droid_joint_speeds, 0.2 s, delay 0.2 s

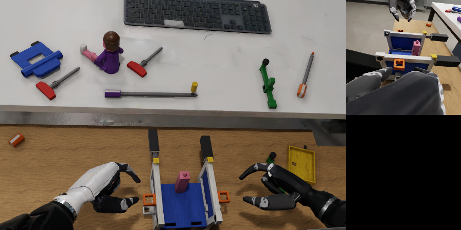R joints -1 -17 10 -10 -15 12 29, 340 -68 2, -4 93 -37, 99 8 9, 38, tips -22 86 168, -23 142 175, -27 102 120, -46 104 116, -64 103 111. L joints -22 54 -64 -13 -11 6 20, 322 157 6, 5 -83 -55, 100 0 8, 30, tips -6 90 165, -5 141 175, 7 99 121, 26 105 118, 44 109 116. Camera 8 192 713, 57 -13 -81, -2 -99 14

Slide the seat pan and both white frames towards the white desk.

[0.02, 0.13, -0.14, 0.13, -0.02, -0.07, 0.17, 0.63, 0.000, 0.000, 0.000, 0.000, 0.000, 0.000, 0.000, 0.000, 0.000, 0.000, 0.000, 0.000, 0.000, 0.000, 0.000, 0.11, -0.05, 0.03, 0.08, -0.16, -0.10, 0.04, 0.61, 0.000, 0.000, 0.000, 0.000, 0.000, 0.000, 0.000, 0.000, 0.000, 0.000, 0.000, 0.000, 0.000, 0.000, 0.000]
